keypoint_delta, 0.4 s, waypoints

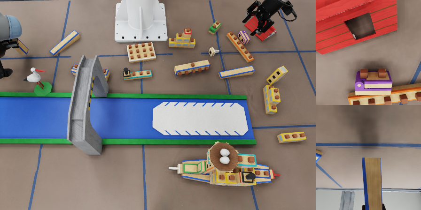R -584 685 614, -1 50 86, -100 7 -5, 23. L 470 716 755, -40 91 -12, 27 0 -96, 84. Camera 791, 4 91 42, 100 -5 0

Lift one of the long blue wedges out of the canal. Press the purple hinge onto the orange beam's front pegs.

R500521499476501498522498500 L522534505502500495499500504
